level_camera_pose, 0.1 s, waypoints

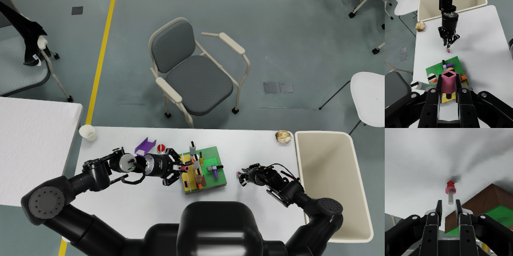R 242 1301 339, -34 87 36, -72 1 -69, 24. L -35 980 271, 68 72 12, -8 24 -97, 20. Camera 1372, 0 91 41, 100 0 0
R561825335466587536428501431024 L491745318568572512492524403020

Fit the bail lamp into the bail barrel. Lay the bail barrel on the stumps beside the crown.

R559829336465587536429500430024 L491745318568572512492524403000
